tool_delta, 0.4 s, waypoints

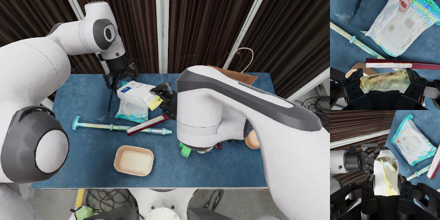R -35 572 305, -68 54 50, 24 80 -54, 38. L -170 686 406, 17 88 -45, 82 13 56, 75. Camera 872, 0 91 41, 100 1 0

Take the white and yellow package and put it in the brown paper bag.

R498499500500500500487 L498500500500499499510
